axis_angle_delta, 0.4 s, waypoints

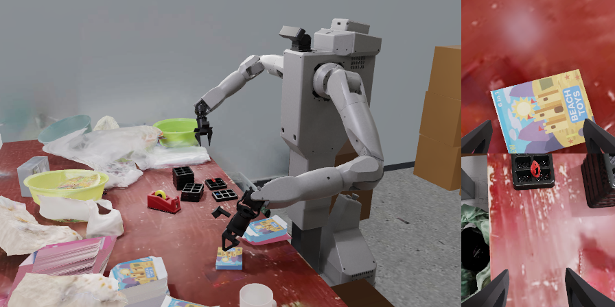R 422 -456 160, 6 57 -82, 100 -10 0, 49. L 602 442 84, 35 -27 -90, -62 -79 0, 80. Camera 1049 1700 920, -32 -88 -34, -94 34 0

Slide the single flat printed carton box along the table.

right position: 0.0 0.1 0.0; rotation: 0.66 0.75 0.04 0.5; gripper: 5.0
left position: -0.2 -0.1 -0.2; rotation: -0.84 -0.54 -0.09 1.3; gripper: 8.0
